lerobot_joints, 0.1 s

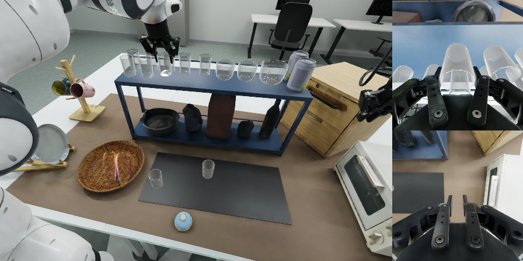R joints 6 -31 -4 -120 -2 103 1, 438 -373 404, 26 2 -97, 5 -100 0, 22. L joints -8 1 -9 -85 7 105 -17, 624 277 434, 36 2 -93, -6 100 0, 54. Camera -36 26 700, 72 13 -68, 19 -98 2
{"right_j1.pos": 5.7, "right_j2.pos": -30.7, "right_j3.pos": -3.7, "right_j4.pos": -120.2, "right_j5.pos": -1.8, "right_j6.pos": 103.2, "right_j7.pos": 1.3, "right_grip.pos": 25, "left_j1.pos": -7.5, "left_j2.pos": 0.9, "left_j3.pos": -8.6, "left_j4.pos": -85.3, "left_j5.pos": 7.0, "left_j6.pos": 105.5, "left_j7.pos": -17.1, "left_grip.pos": 62}

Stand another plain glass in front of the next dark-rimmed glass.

{"right_j1.pos": 5.7, "right_j2.pos": -30.7, "right_j3.pos": -3.7, "right_j4.pos": -120.2, "right_j5.pos": -1.8, "right_j6.pos": 103.2, "right_j7.pos": 1.3, "right_grip.pos": 25, "left_j1.pos": -7.1, "left_j2.pos": 4.0, "left_j3.pos": -8.2, "left_j4.pos": -83.4, "left_j5.pos": 7.0, "left_j6.pos": 105.8, "left_j7.pos": -16.4, "left_grip.pos": 15}
